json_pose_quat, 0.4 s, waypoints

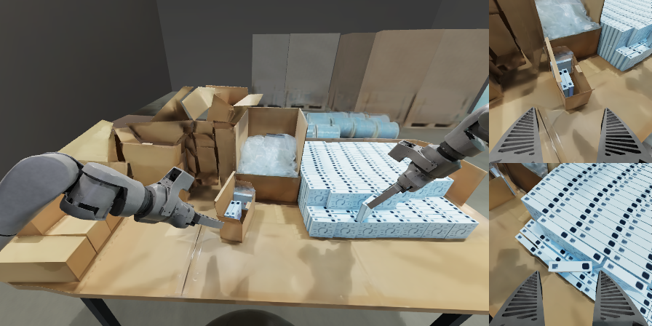R 423 -438 192, 32 24 -92, 60 -80 1, 103. L 331 156 190, 56 -37 -74, -55 -83 0, 118. Base. Camera -119 24 649, 86 2 -51, 2 -100 0
{"right": {"position": [0.423, -0.438, 0.192], "rotation": [0.062, -0.928, -0.312, -0.193], "gripper": 0.103}, "left": {"position": [0.331, 0.156, 0.190], "rotation": [0.105, 0.894, -0.270, 0.343], "gripper": 0.118}, "base": [0.000, 0.000, 0.000]}

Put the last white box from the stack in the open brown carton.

{"right": {"position": [0.430, -0.432, 0.167], "rotation": [0.062, -0.928, -0.314, -0.191], "gripper": 0.104}, "left": {"position": [0.331, 0.156, 0.189], "rotation": [0.104, 0.894, -0.269, 0.343]}}
